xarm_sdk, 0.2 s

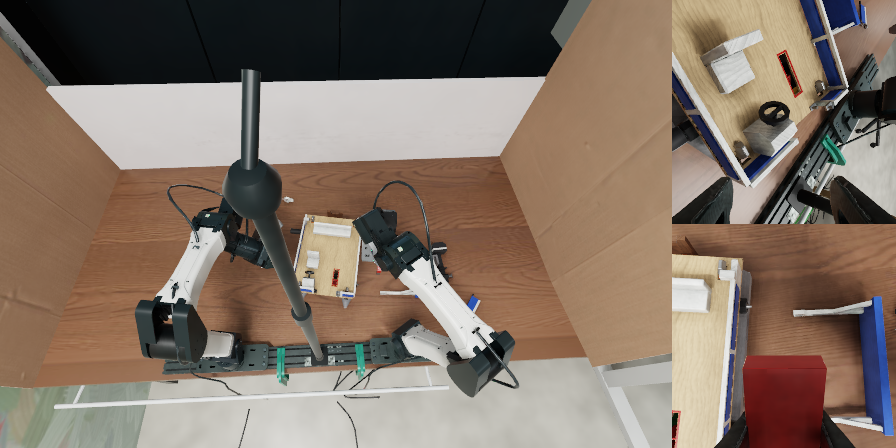R 237 -180 248, 56 -12 -82, -13 -99 5, 28. L 218 91 215, -8 -75 -66, -50 -54 68, 50. Camera -149 -35 1010, 51 -3 -86, -5 -100 0
right.set_servo_cartesian([237.5, -179.9, 248.1, 176.4, -34.6, -5.5])
right.set_gripper_position(246)
left.set_servo_cartesian([217.9, 90.9, 215.5, 134.2, -19.5, -23.9])
left.set_gripper_position(444)

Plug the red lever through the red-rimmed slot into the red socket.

right.set_servo_cartesian([229.6, -149.8, 245.4, 178.6, -39.4, -9.2])
right.set_gripper_position(0)
left.set_servo_cartesian([212.5, 89.2, 213.2, 132.1, -18.8, -23.2])
left.set_gripper_position(448)
